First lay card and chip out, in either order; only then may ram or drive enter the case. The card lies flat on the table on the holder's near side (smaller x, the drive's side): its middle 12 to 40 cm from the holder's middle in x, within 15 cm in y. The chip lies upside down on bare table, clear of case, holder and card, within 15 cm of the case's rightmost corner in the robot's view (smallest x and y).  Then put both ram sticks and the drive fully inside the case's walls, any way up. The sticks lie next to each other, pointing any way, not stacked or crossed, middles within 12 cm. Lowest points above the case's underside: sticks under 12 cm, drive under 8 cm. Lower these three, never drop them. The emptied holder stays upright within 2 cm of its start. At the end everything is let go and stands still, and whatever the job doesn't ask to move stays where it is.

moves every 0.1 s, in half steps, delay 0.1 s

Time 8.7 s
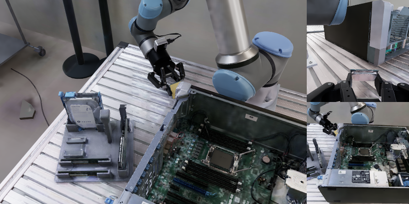C549 R527674408541528413410500457045

R500506500500500500521
R500502500500500500521
R500502500500500500521
R500500500500500500519
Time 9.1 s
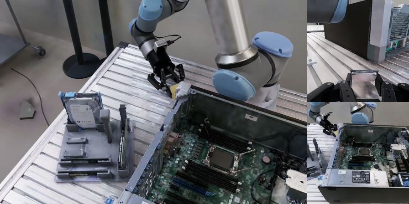C549 R527674408541528413410500457062

hold
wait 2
R500484500
R500468500
R497426499507502501500
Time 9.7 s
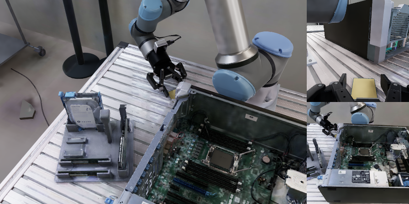C549 R527674408541527413410500457065

R494390501515506504500
R485354500536512508500
R478328501554516513500
R473314493571522516500
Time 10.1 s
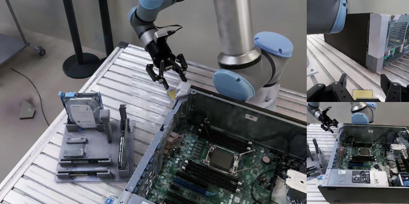C549 R525657409537539416408503461065

R465306485581524518500
R448318458588526519500
R433328434591528522500
R415362400589528521491
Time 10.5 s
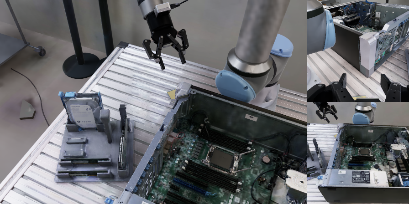C549 R520636405526569433404509472065

R401392374585526523491
R391424352575524521486
R386446336569522521486
R383460329564522519487
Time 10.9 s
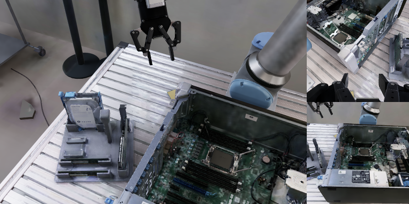C549 R507626389515590458402509484055

R381470325564520519489
R382478323561520518487
R381484321561520518489
R395522332554518517490
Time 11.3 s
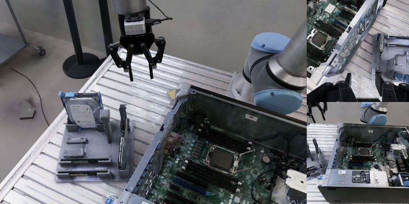C549 R495624372507598479400506493046

R411556343549516515492
R440590378534510511500
R465610408521506508500
R484600441511504504500
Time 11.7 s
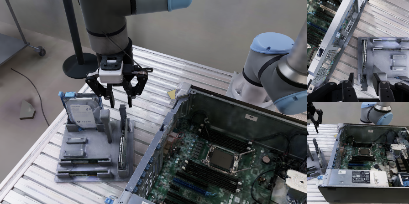C549 R485632353501600498400501500038

R494586463505502502500
R500558480
R501536488
R502520495
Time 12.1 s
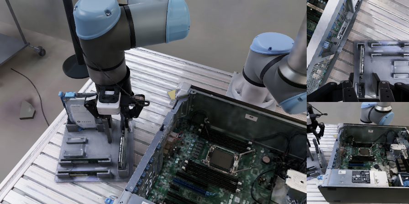C549 R484640350500600500400500500038

R501510497
R502506499
hold
hold
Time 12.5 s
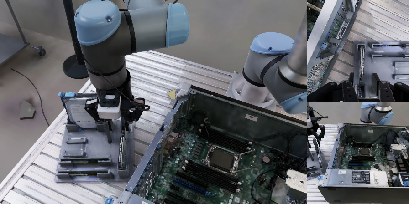C549 R484641350500600500400500500038

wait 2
R500514500
R500528500
R500560500
R498586501
R498600501
R498606501
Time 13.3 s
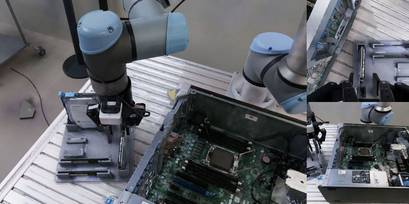C549 R484649350500600500400500500038

R499598503
R499590503
R501572502
R499556503
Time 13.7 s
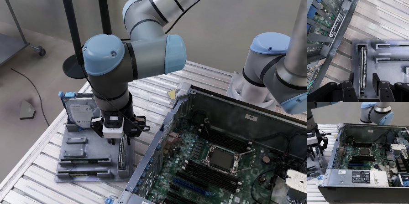C549 R484661350500600500400500500038

R501536502
R498522501
R498512501
R498506501
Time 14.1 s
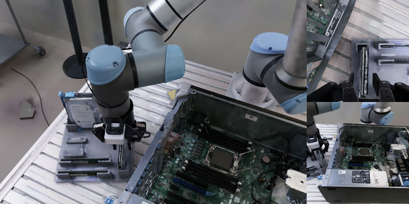C549 R484665350500600500400500500038

R498502501500500500462
R498502501500500500462
R501500502500500500462
R501500502
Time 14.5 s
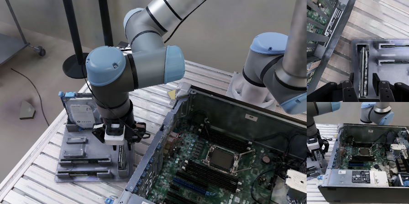C549 R484665350500600500400500500026

R501500502500500500473
R500500500500500500486
R500500500500500500486
R500482500500500500486
R500466500
R498430501
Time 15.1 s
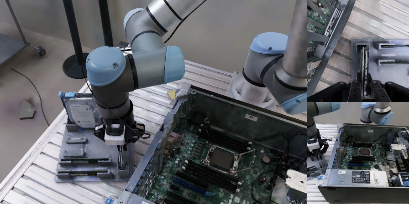C549 R484665350501600500400501500014

R496400500
R494360501
R492328501
R491304504
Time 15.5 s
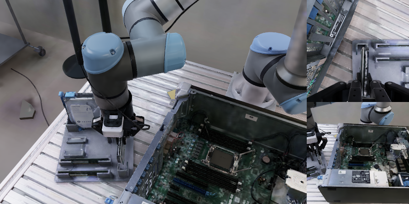C549 R484650350501600500400501500014

R491290509
R495296542499504492490
R499308575496508486490
R507352622494512476490
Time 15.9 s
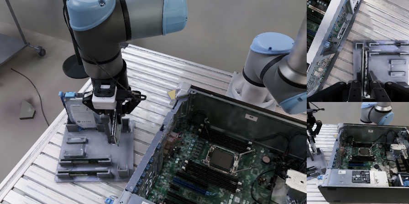C549 R483629353502600500400502501014

R513394659490514469490
R516436686489518461490
R519466702487520457490
R514504705485524448490
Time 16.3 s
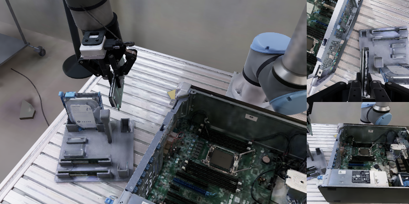C549 R484617372516599496402516507014

R508532703482526442490
R495578678479532430490
R484612654478536422490
R472646618475538417490
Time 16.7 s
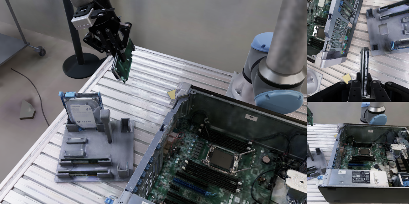C549 R484623395539591486410541516014

R464668589476540412490
R455684566476540412490
R451692551476540412490
R457682537480534426490
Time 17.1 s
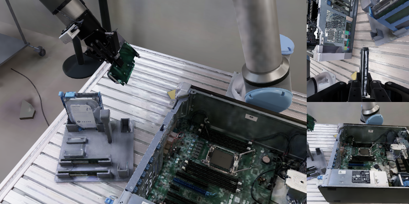C549 R480643406565569469434572523014

R466670526484526441490
R479646516489518461490
R487626510494510476490
R494596505497506488490
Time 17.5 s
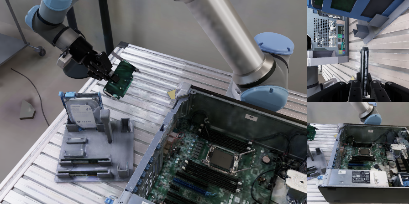C549 R476663409576551458455586524014

R496572502499504494490
R496546502
R498526501
R500514500500500500515
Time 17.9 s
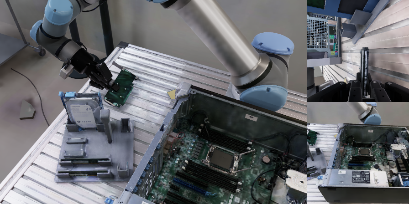C549 R475671409576549457458587524014

R500506500500500500515
R500504500500500500515
R500502500500500500515
R500500500500500500512
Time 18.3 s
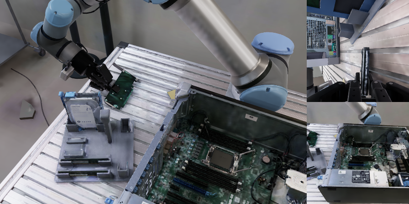C549 R475672409576549457458587524029

hold
hold
R489498505
R479496512
R463482521
